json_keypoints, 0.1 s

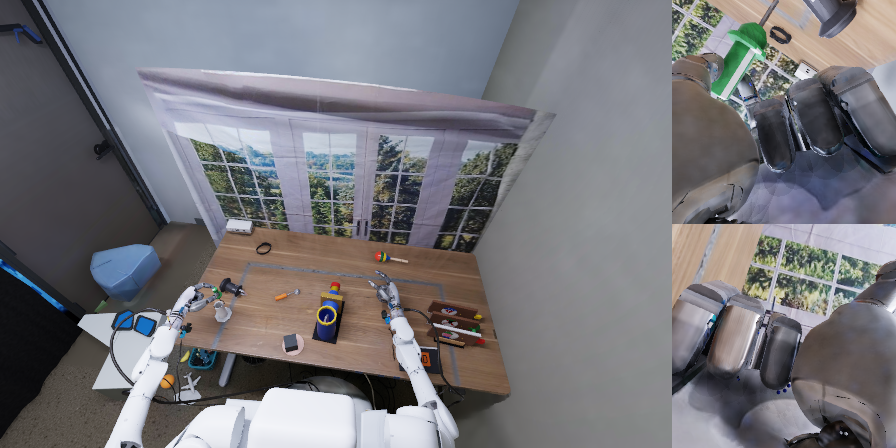R 638 -197 163, 45 89 10, -82 36 45, 95, tips -59 -116 225, -58 -230 224, -17 -148 123, 4 -150 118, 19 -160 112. L 490 458 226, 50 -69 -53, 76 64 -12, 15, tips -64 149 221, -66 174 223, -34 144 124, -13 145 122, 3 152 113. Camera -98 -29 1280, 69 1 -72, 5 -100 4
{"right": {"points": [584.5, -303.4, 150.5, 684.9, -217.2, 136.7, 591.0, -176.1, 188.8], "thumb": [-59.4, -115.5, 224.7], "index": [-58.0, -230.2, 223.9], "middle": [-16.6, -148.5, 122.7], "ring": [3.7, -149.9, 117.7], "little": [18.9, -160.2, 111.9]}, "left": {"points": [430.7, 540.2, 289.4, 503.5, 468.9, 223.6, 477.1, 446.6, 227.9], "thumb": [-63.8, 148.6, 220.6], "index": [-66.3, 174.4, 222.7], "middle": [-34.3, 143.8, 124.3], "ring": [-12.8, 145.4, 122.2], "little": [3.4, 152.3, 113.3]}}

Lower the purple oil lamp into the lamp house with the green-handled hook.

{"left": {"points": [432.9, 562.2, 287.7, 502.5, 488.5, 222.7, 487.8, 475.2, 225.1], "thumb": [-64.2, 147.9, 220.9], "index": [-66.2, 174.3, 222.7]}}
